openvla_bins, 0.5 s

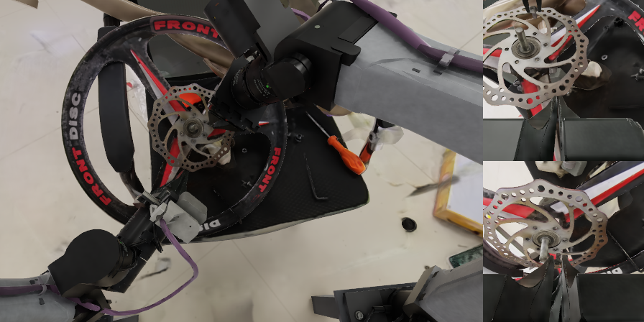R -42 -71 468, -39 -2 92, 80 49 35, 8. L -102 25 493, 51 -74 43, 70 65 29, 2. Camera 1044, 5 -42 -90

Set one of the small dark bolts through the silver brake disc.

122 126 139 123 128 130 0 128 128 128 128 128 128 6
